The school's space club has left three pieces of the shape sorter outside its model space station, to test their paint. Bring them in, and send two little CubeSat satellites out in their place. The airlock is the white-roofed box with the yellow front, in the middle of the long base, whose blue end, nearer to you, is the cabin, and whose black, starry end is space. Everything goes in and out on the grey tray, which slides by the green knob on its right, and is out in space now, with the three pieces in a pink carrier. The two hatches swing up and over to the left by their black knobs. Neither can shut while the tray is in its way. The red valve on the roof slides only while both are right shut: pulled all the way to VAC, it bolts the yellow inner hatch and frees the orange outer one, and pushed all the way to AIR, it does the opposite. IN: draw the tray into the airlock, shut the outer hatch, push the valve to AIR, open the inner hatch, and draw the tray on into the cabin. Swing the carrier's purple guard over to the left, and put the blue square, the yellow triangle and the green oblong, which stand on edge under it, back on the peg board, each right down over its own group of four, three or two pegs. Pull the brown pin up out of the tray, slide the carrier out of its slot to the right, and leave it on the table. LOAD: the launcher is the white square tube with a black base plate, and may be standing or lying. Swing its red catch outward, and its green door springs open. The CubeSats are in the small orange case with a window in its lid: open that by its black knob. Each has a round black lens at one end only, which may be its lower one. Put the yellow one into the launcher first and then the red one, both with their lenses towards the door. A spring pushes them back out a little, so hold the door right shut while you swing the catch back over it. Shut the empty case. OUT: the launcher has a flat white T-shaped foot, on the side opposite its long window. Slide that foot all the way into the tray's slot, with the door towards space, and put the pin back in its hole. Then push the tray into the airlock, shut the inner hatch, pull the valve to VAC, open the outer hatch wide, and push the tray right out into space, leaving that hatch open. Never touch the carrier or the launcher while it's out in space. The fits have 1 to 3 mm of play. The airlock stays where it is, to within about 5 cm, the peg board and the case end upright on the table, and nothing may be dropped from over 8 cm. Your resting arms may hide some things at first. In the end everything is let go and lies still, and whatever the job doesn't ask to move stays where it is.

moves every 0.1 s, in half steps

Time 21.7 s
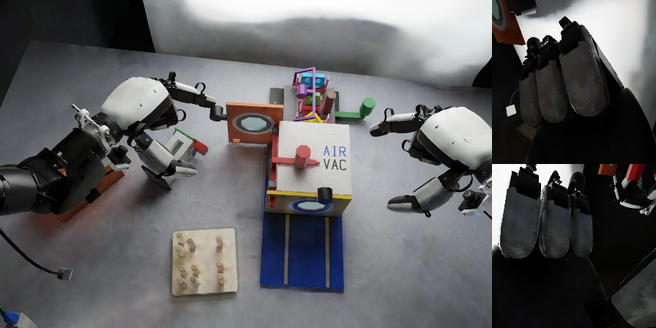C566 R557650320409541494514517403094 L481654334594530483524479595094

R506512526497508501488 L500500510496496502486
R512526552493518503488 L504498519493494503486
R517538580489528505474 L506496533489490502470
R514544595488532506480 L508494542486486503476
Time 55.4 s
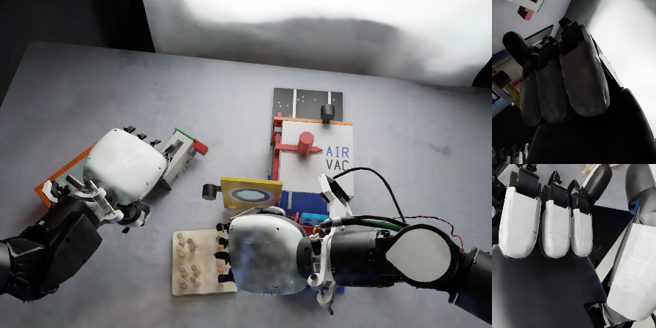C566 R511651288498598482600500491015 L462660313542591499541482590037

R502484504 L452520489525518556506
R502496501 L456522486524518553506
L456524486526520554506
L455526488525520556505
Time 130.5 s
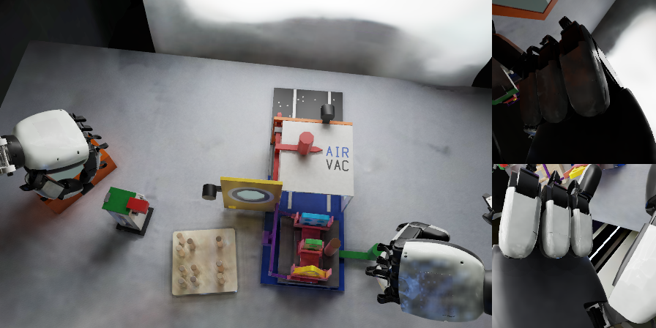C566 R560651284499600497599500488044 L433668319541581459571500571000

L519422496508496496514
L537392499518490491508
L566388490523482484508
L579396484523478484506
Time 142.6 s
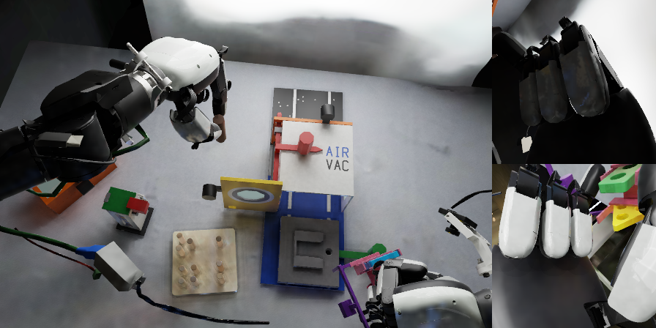C566 R554654274499600501594501534033 L491634330574565482525499597015

R560580425491464496490
R546598437489472495490
R533606445491476496490
R517584465492488497490
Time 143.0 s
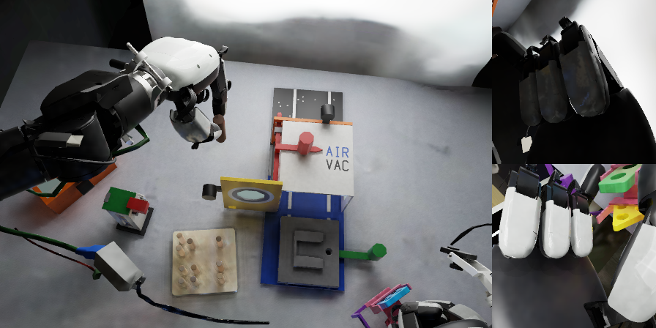C566 R563669264502600499586499551033 L491634330574565482525499597015

R505562479491496499490
R498532492
R499516497
R499506497
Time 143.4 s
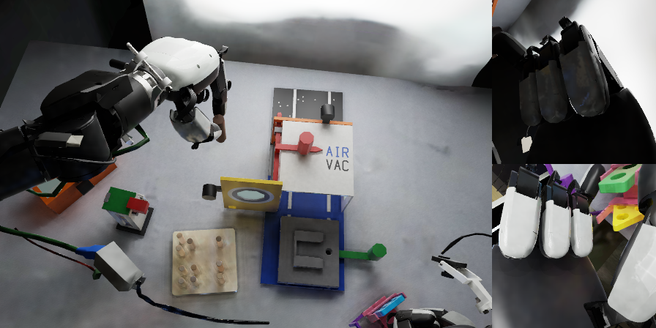C566 R563674263501600497586500551033 L491634330574565482525499597015

R501504498
R501504498
R501504498
R501504498
R501504498
hold
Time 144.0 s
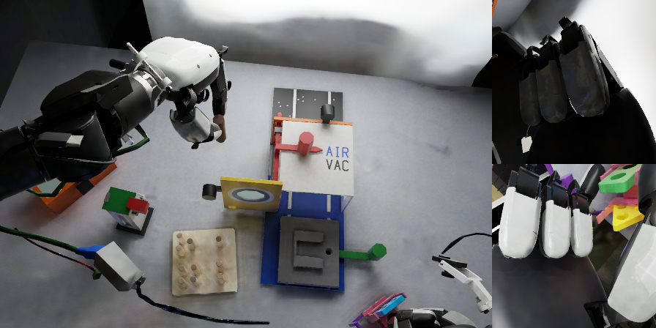C566 R563674263501600497586501551033 L491634330574565482525499597015

hold
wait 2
R499502497500500500521
R499502497500500500521
R501502498501500498517
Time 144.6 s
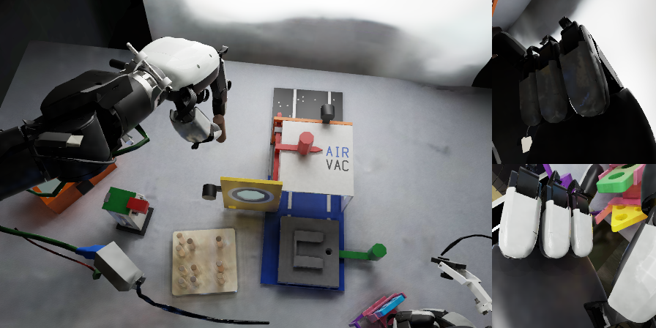C566 R563675263501600497586500551039 L491634330574565482525499597015

R501496503500502500511
R502494504500502500508
R501496503502500501506
R502496501502500501505
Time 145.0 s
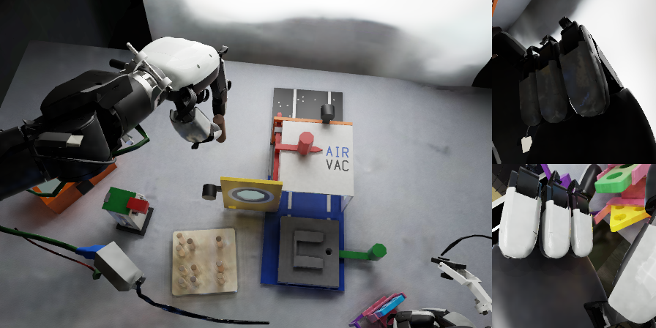C566 R563675263502600497586500551043 L491634330574565482525499597015

R502498501500500500505
R502498501500500500505
R499500502500500500505
R500500500
R504480491
R510460482
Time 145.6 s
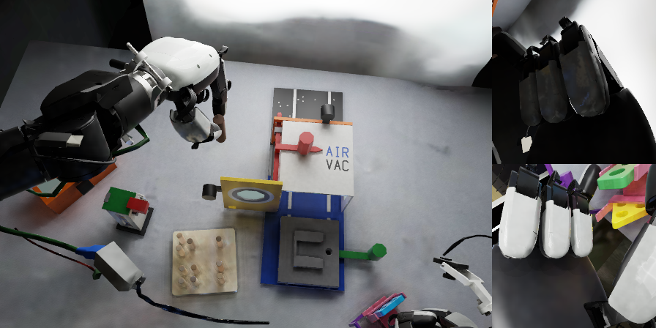C566 R564673262501600497586501551044 L491634330574565482525499597015

R495442487503500499505
R478436500506502499505
R439446521513504499506
R411458538519506501505
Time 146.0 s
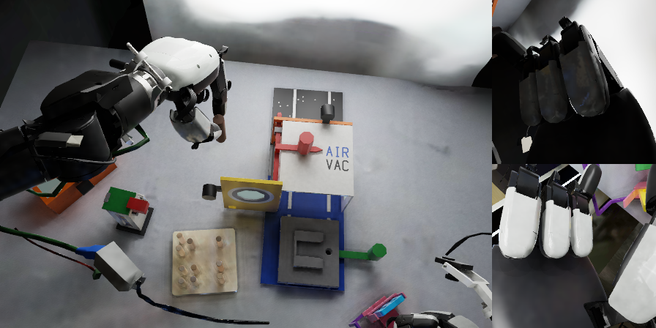C566 R558664262504600499587497549045 L491634330574565482525499597014

R386468545524506504506
R374474544527506507506
R371480542530510506506
R369484538533512506505
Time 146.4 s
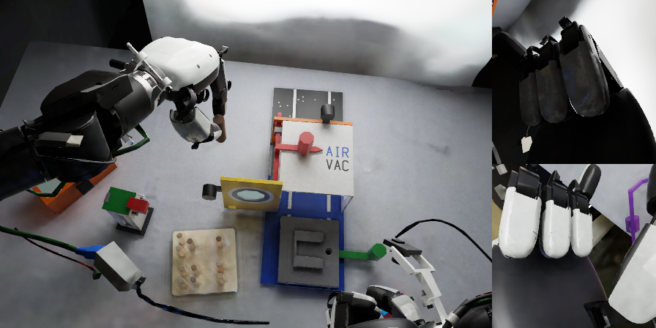C566 R541661270504599514590490543046 L491634330574565482525499597014

R368490535533514506506
R368492533534516504506
R372498526532516503506
R374500520531514504506
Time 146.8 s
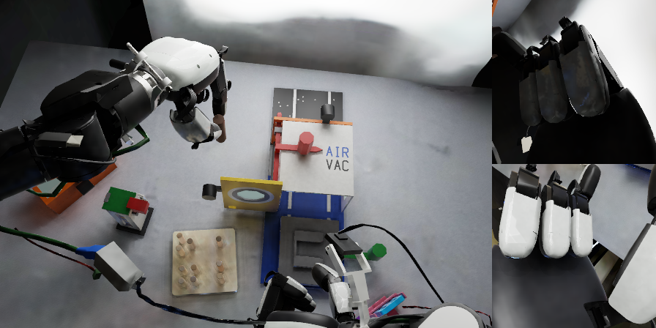C566 R518659280508592539595481525048 L491634330574565482525499597014

R389502513525512505505
R401506507519512504505
R405510507519512504505
R403508513525514505505
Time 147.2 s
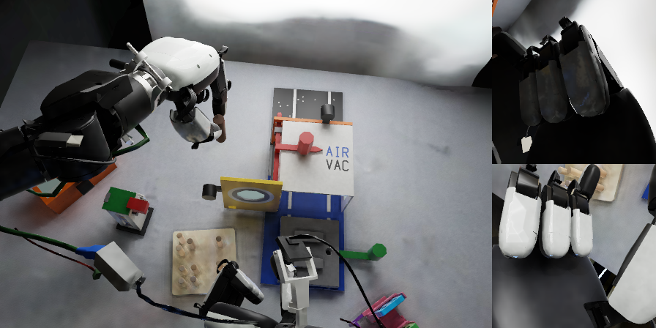C566 R503660285514583553597478510048 L491634330574565482525499597014

R383508518534514507506
R374518520534518507506
R358522519535516509505
R349524517535518512505
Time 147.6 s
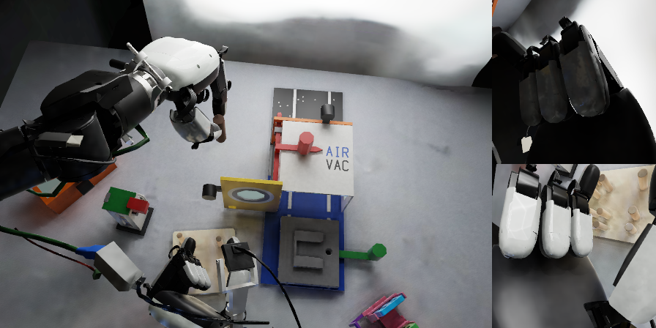C566 R486661293520568570597479492049 L491634330574565482525499597014

R353526515534516514505
R356526515534514514505
R369528509529510515500
R386528506524508514500
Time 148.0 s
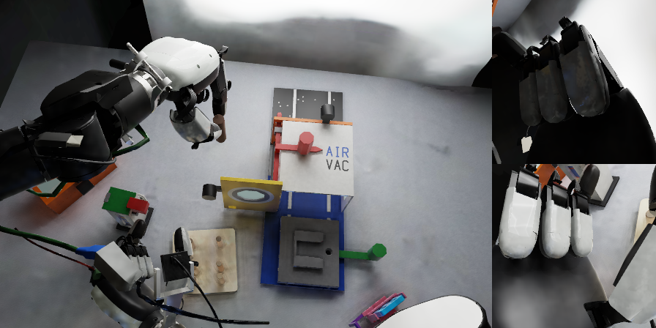C566 R466664299523552582597490479050 L491634330574565482525499597014

R402528505521506512500
R412532507516506511500
R432530504512504508500
R448518501509502504500
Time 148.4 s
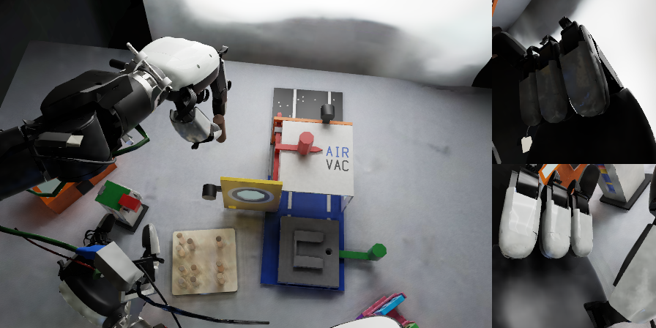C566 R453669301523545587597499475050 L491634330574565482525499597014

R469508496
R485504494
R492500494
R497500498
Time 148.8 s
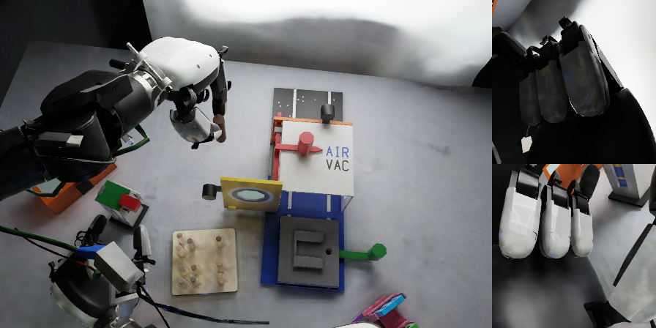C566 R451670301522544587597500475050 L491634330574565482525499597014

hold
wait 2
R492500504500506500500
R487498508502512501500
R479496510501518503500
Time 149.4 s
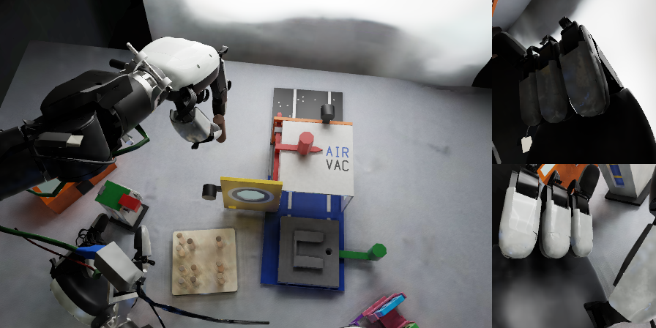C566 R451671302528544585595499469050 L491634330574565482525499597014

R470494508501522503500
R467490506502518501500
R468490500502512501500
R478492497
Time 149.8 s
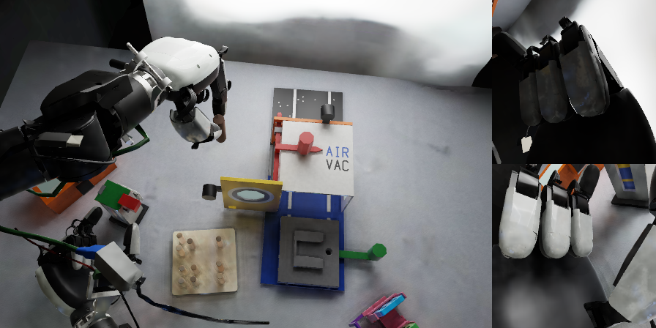C566 R447671304537544582591500459050 L491634330574565482524499597014

R490494498
R496496499
hold
hold
R508496520
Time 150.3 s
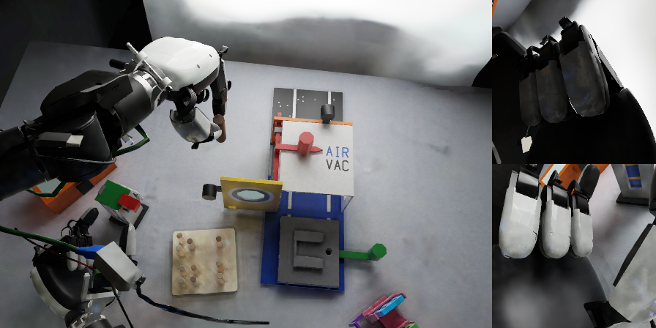C566 R446670303537544582591500459050 L491634330574565482524499597014

R515494537
R516496533
R517496529
R512498521
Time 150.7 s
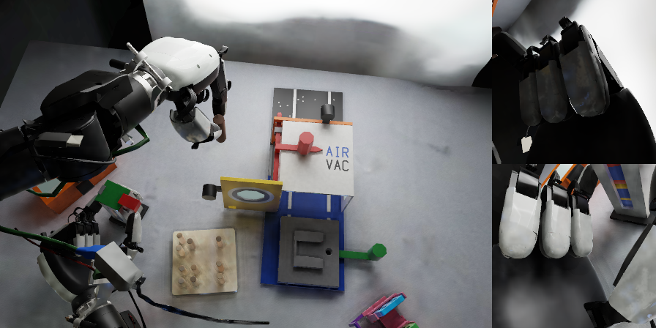C566 R448669309537544582591500458050 L491634330574565482524499597014

R506500512
R504500508
R502502504500500500460
R500500500500498500460
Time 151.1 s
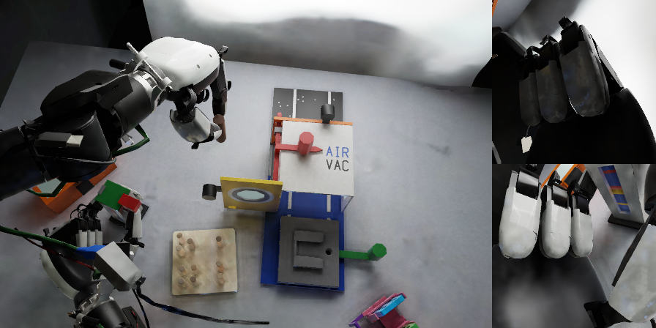C566 R449669310537544582591500458040 L491634330574565482524499597014

R502500501500500500460
R502502501500500500467
R502502501501500498467
R500500500500500500467
R500490500
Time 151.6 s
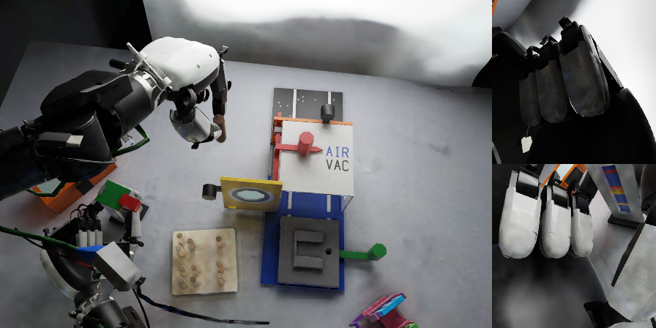C566 R449669310537544582591500459037 L491634330574565482524499597014

R499480497
R500462500
R500444500
R498448503
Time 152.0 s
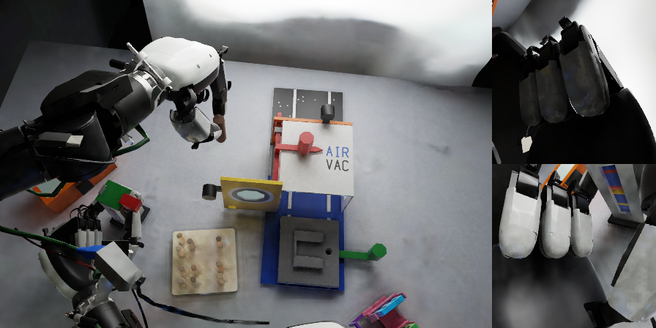C566 R450666309538546580591498458037 L491634330574565482524499597014

R495460507506498502490
R497478505
R498486503
R494484501506500499490
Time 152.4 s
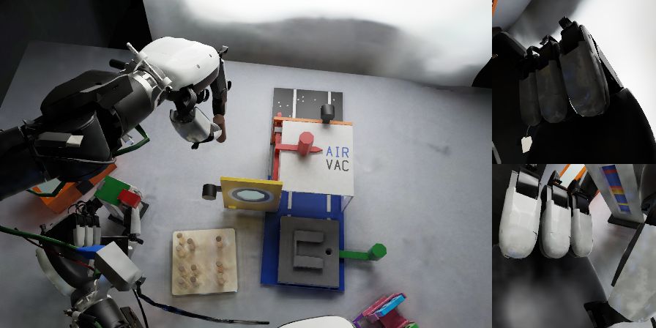C566 R450664310538546580591498458037 L491634330574565482524499597014

R494484501507500500490
R494486501
R494490501
R497496501
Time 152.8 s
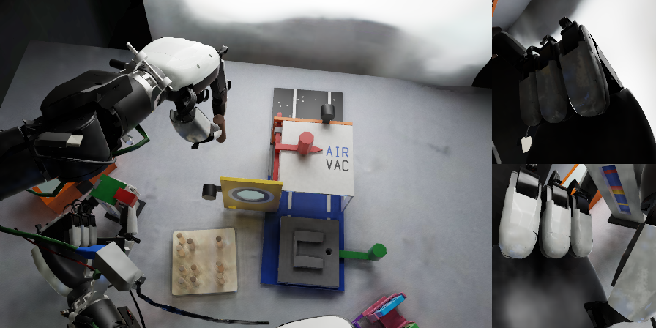C566 R449662310537544582591500459037 L491634330574565482524499597014

hold
hold
hold
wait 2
R493482503478486514490
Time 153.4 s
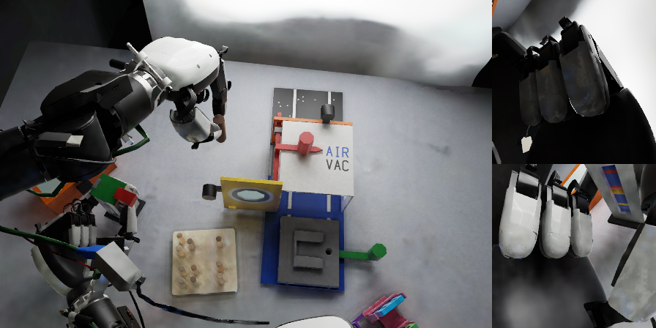C566 R449663309536547581591500459037 L491634330574565482524499597014

R485466507457472526490
R488436496450462534490
R501416488454462531490
R518414464453462529490
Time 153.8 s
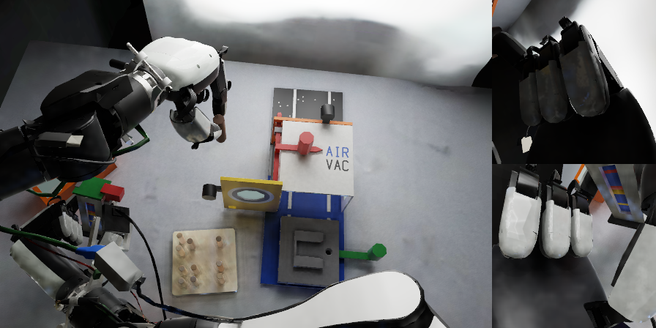C566 R444654305506577563598509480037 L491634330574565482524499597014

R527418443452460527490
R536422423452460523490
R544426416456462518490
R556436412457464516490
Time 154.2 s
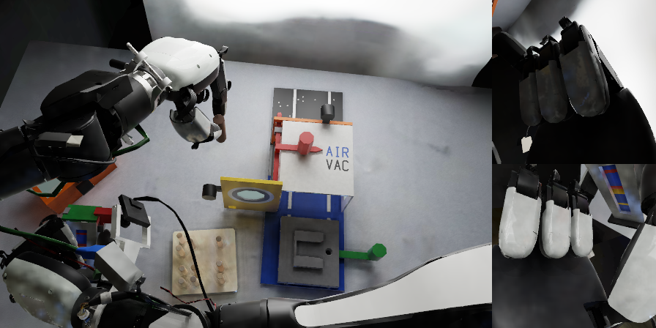C566 R447643290482592536598519499037 L491634330574565482524499597014

R565442414456466514490
R586460428454470510490
R602472447451474507490
R620502495456488501490
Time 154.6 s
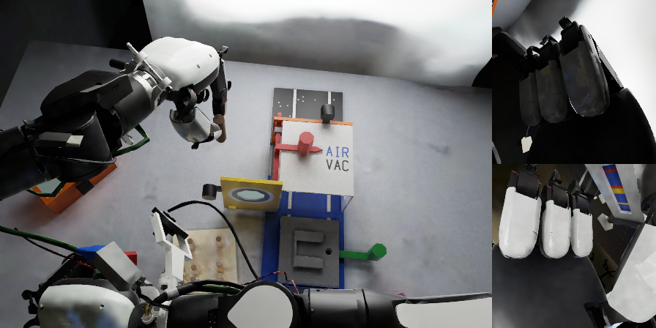C566 R460635272470595495594530515037 L491634330574565482524499597014

R631524540465498495490
R629538563471506492490
R626546570476510488490
R622548563477510487490
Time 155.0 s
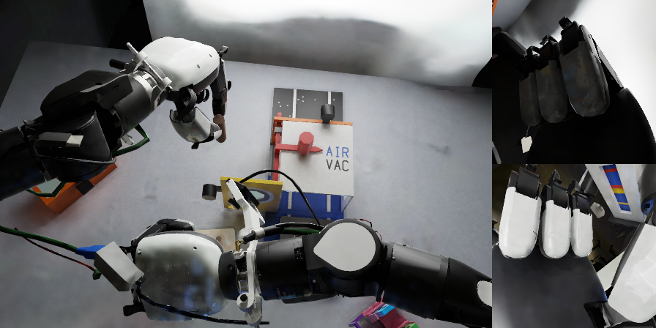C566 R479640281474595482595528511037 L491634330574565482524499597014

R616546554479510488490
R616544546479510488490
R618544540480510486490
R619542536482510487490
